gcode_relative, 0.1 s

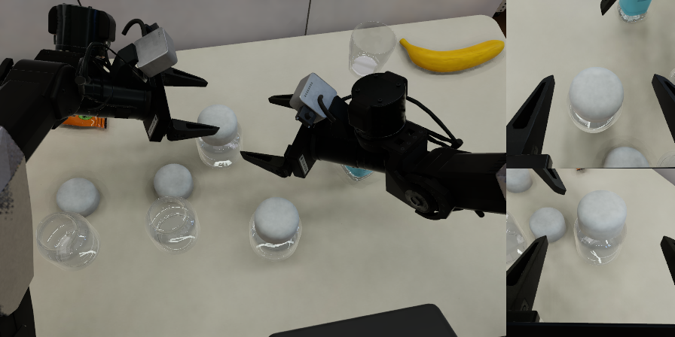R 364 -16 133, 53 78 -33, 83 -56 0, 97. L 406 65 147, 7 -88 -47, -99 -10 5, 84. Camera 38 52 664, 44 -7 -89, -16 -99 0

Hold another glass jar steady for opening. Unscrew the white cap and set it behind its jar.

T1 G91 G1 X0.0 Y0.0 Z0.0 A0.0 B0.0 C0.0 S96.7
T2 G91 G1 X-0.4 Y-1.3 Z-0.4 A-0.8 B-0.5 C-0.9 S84.4
